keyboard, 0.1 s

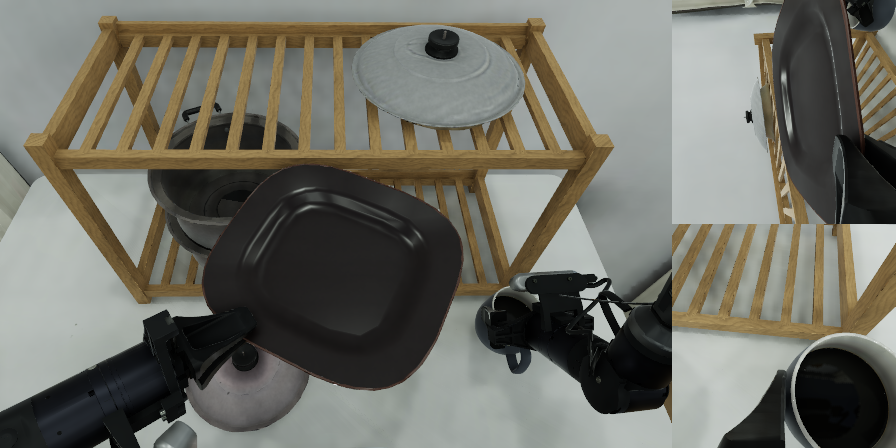R 282 623 311, -11 70 70, 99 1 15, 86. L -86 398 179, 78 19 60, -18 98 -8, 8. Camera 742, 1 79 61, 100 -1 0

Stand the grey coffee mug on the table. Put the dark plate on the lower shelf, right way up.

R> f6 x40 L> d7 f12 w8 k1 q1 j1 x8
